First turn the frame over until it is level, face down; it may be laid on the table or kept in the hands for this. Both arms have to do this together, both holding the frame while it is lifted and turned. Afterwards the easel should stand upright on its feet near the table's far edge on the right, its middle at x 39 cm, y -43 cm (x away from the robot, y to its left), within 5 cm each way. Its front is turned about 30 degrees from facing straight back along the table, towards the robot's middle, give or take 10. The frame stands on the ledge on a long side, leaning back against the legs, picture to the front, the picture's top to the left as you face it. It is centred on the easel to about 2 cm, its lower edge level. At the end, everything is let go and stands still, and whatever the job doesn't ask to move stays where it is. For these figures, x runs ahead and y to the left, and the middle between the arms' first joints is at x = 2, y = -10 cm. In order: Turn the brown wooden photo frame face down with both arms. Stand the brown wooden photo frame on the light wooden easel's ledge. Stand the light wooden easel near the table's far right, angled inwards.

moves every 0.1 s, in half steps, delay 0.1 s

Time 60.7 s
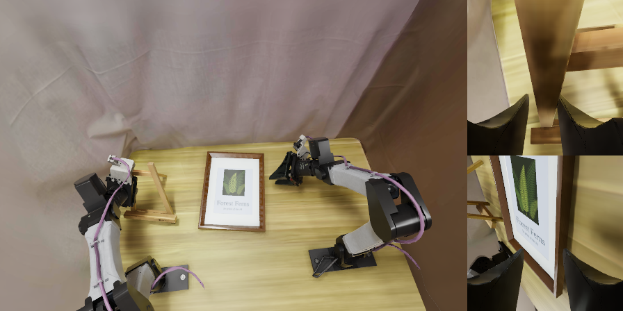C560 R528714349422556527557582496042 L404699336505561579597515482030

L502506500496496498470
L500504500498498498470
L500502500498498500483
L500502500498498500483
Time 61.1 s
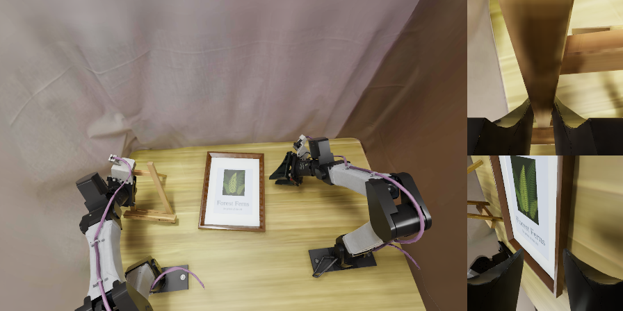C560 R528714349422556527557582496042 L404699337505562579597515483018

L500502500498500498483
hold
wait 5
L502496502
L502496502
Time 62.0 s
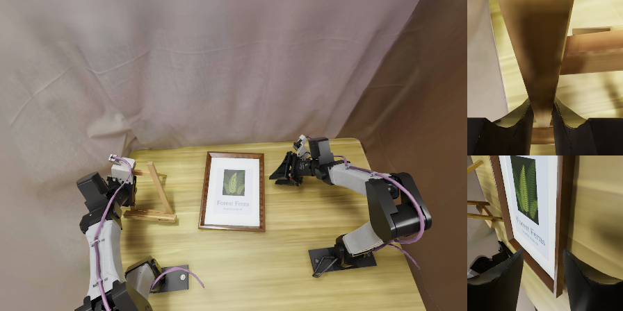C560 R528714349422556527557582496042 L404699337504562578597515483018

hold
hold
hold
L502490500
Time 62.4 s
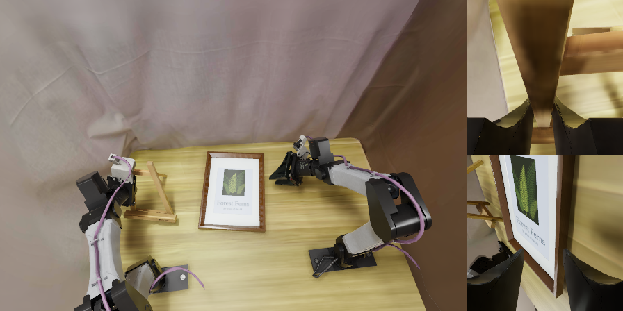C560 R528714349422556527557582496042 L404699337505562578597514483018

L502482500
L500466494502494502490
L498450492506488504490
L493456486508474506490
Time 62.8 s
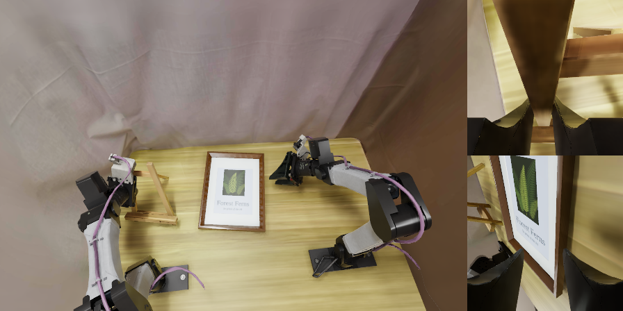C560 R528714349422556527557582496042 L406699334506566575598511483018

L489464484510464508490
L487490489508468506490
L487522489504476504490
L488534493500484502490
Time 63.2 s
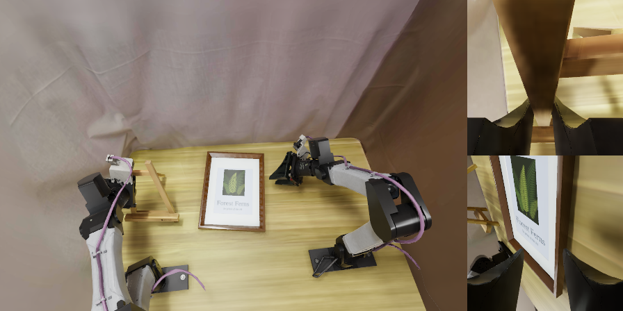C560 R528714349422556527557582496042 L406695333497563578599514493018

L492526494502490502490
L492508500504492504490
L494502500504494504490
L494500500504494502517
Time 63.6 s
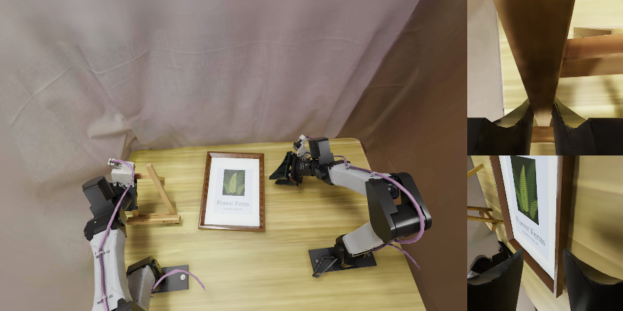C560 R528714349422556527557582496042 L405699332494564577599513496018

L494500500504494502517
L494500500504494504514
L494502498504496504500
L496502496
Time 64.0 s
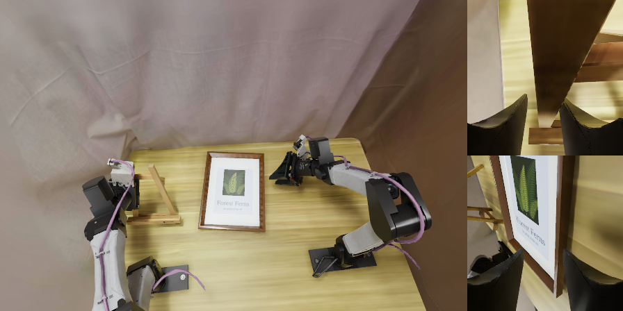C560 R528714349422556527557582496042 L405699332493563578599514497033

L496502498
L496500500500498502521
L498500500500498500521
L500500500500498500513
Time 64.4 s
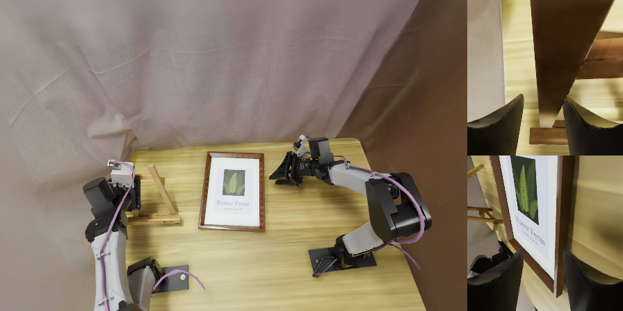C560 R528714349422556527557582496042 L405699332492562578599514499054

hold
hold
hold
hold
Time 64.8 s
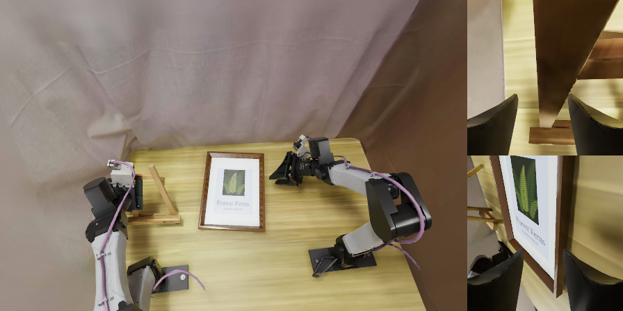C560 R528714349422556527557582496042 L405699332491562578599514499054

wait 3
L501490486
L503480472
L518460449494504494500
L529440437492508490500
L554422453487518483500
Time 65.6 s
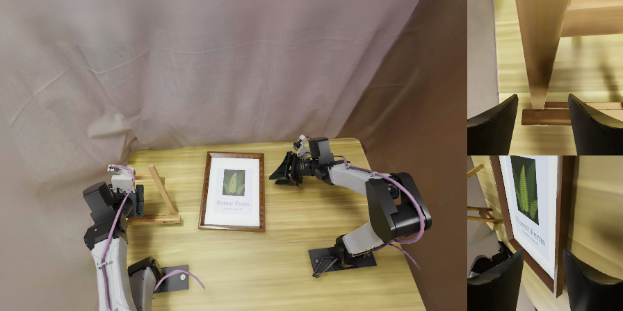C560 R528714349422556527557582496042 L408699324494568573600510499054

L579416474485526475500
L598426489479532469500
L610440495470532463500
L616442503466532464500
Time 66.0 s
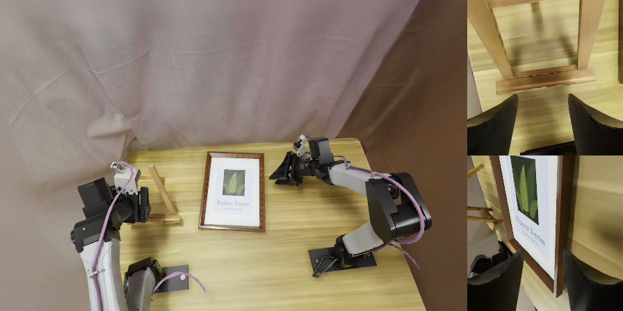C560 R528714349422556527557582496042 L421689316512578561599496485054

L621442508466530466500
L629448522464530468495
L636454532463530470495
L640474548459530472494
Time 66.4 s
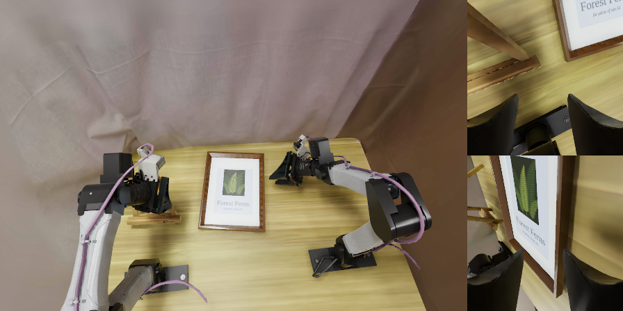C560 R528714349422556527557582496042 L441682316536586537592476468052

L641492558455530472500
L625520572451528470495
L610538583450524468500
L574560591450518462500
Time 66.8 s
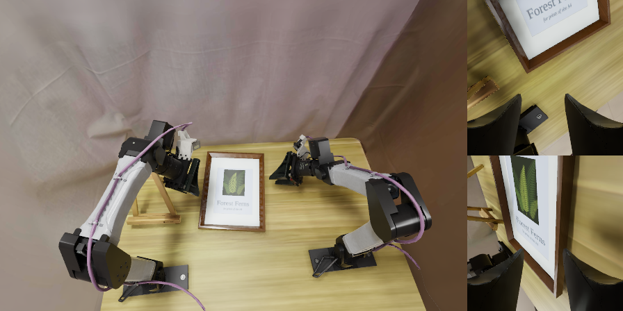C560 R528714349422556527557582496042 L462685327549587505582456463046

L546572594450514458500
L508578594456506450500
L475582601463494444500
L456572588473486443500
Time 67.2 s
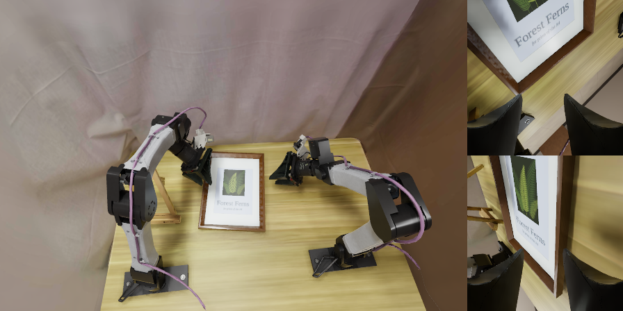C560 R528714349422556527557582496042 L468701341562575475572434479045

L452562578483482445500
L467542556494486456500
L480530543502488464500
L493510528507492476500
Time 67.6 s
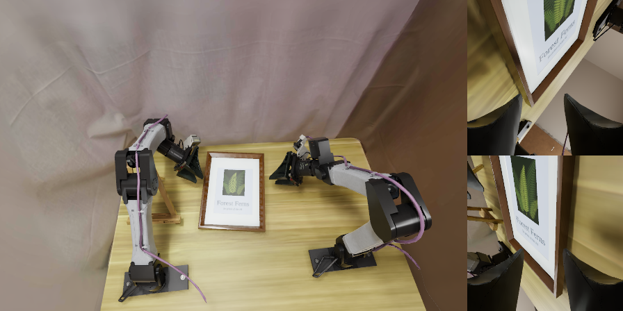C560 R528714349422556527557582496042 L459714351578555472557418497045

L499496522507494482500
L499492518505496486500
L497494518506496490500
L495498516504496490500
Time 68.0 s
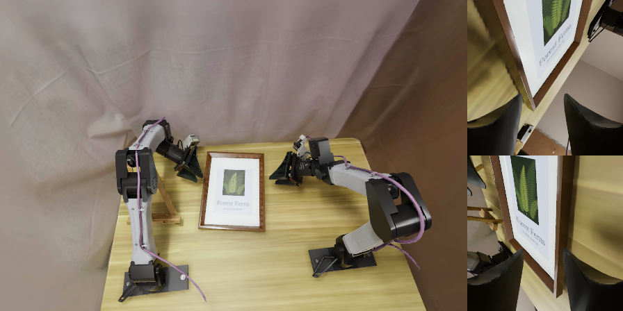C560 R528714349422556527557582496042 L460714351580553473554416496045

L495500514504496492500
L494500510502496492500
L496500508502496496500
L500498504
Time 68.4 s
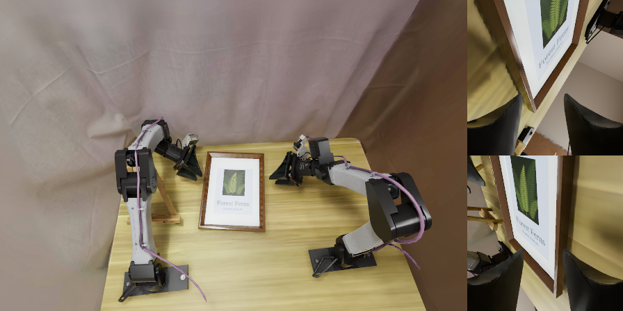C560 R528714349422556527557582496042 L459714353582551475551414496045

hold
hold
hold
hold
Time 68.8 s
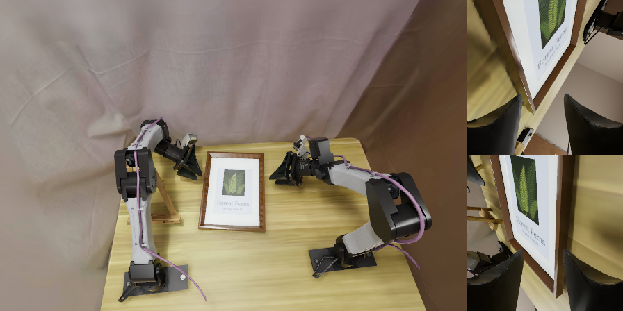C560 R528714349422556527557582496042 L459713353583550475550414496045

R496510500 L500510496
R492520500 L502518492
R488538497498498500500 L503530482496498500500
R486556495492498498500 L505538474494496500500
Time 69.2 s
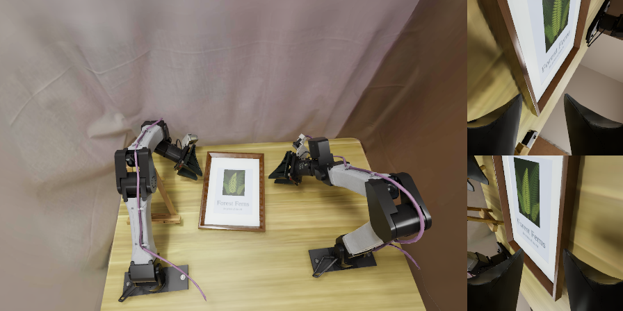C560 R527714351421554529557582501042 L459717354583551477550414494045

R488566491488498499500 L507534472494496500500
R488564491488500499500 L507526472494496500500
R492554490490500498500 L507516482496496500500
R494548490488502497500 L507510488
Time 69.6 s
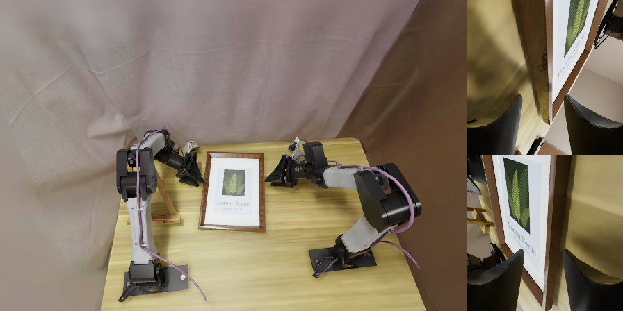C560 R525721350421554528557582501042 L460724351584549477550413496045

R496538492490502496500 L506508490
R496532494490502498500 L505510488
R494526496492502498500 L507510486498504506500
R492522494490502498500 L509510486500506508500
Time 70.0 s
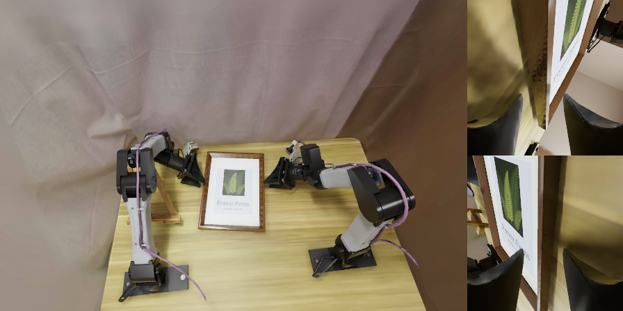C560 R524724350421555527557582501042 L461724351586547480548412500044

R488518495490502498500 L511510485500506508500
R484518497492502498500 L517510485500506508500
R480516499492504498500 L523510483500508508500
R478516501492504498500 L529510481500508510500
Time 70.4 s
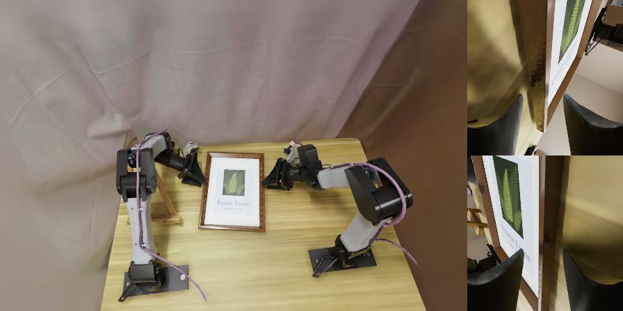C560 R522725349421555526557582501042 L462724352587546481547412500043

R480516501492504498500 L527510479498510510500
R482514505492504498500 L525512477498508510500
R488514507492504498500 L517512479496508510500
R490514508494504498500 L511510479496508510500
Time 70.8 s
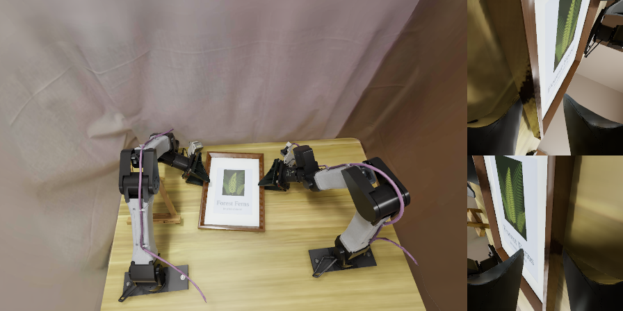C560 R519725349421555526557582500042 L466724352587546481547412499043

R490514506 L509512480498508510500
R492514506 L509512480498508510500
R490514504496500504500 L509514480499508518495
R488514505497500512500 L507518480499508526495
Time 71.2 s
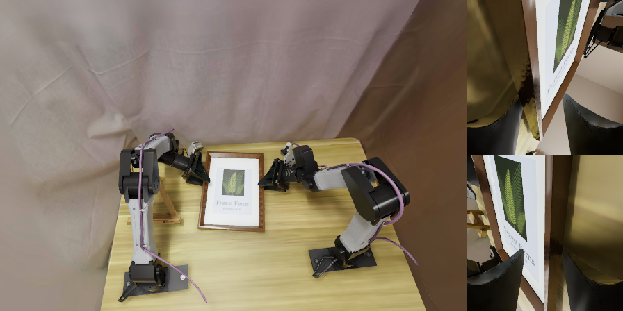C560 R518725350421554527556583500042 L466724352586547482548412499042

R488514501493500512500 L505520480497508530492
R490516490488500511500 L503518480495506532495
R491518486486498507500 L501520480495506530492
R493520484486498505500 L501520480495506530495
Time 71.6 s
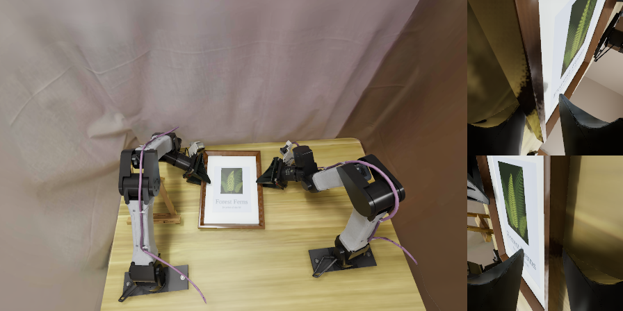C560 R517725352418549530552585502042 L466726351581555481556417498033

R495524484486498495489 L499518480495506526493
R497526484487498485489 L499516480495506524500
R497524486489498474489 L497514482495504520472
R494516494494496466500 L499512482497504518475
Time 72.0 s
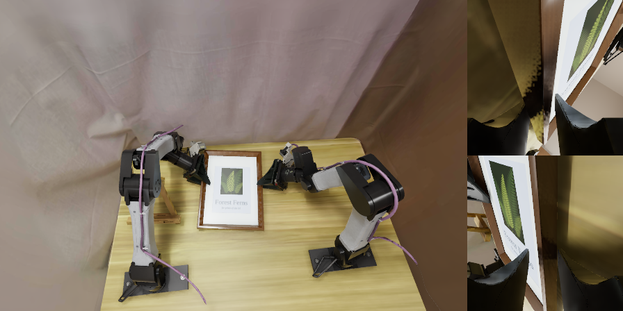C560 R517726350420553527555584497030 L466727351576562480563422497024

R496514500501496468471 L499508482497504516477
R496512504503496474473 L501504484497504514477
R498502504503498480476 L499498484497504512477
R498494504501498484476 L499492484499504512490
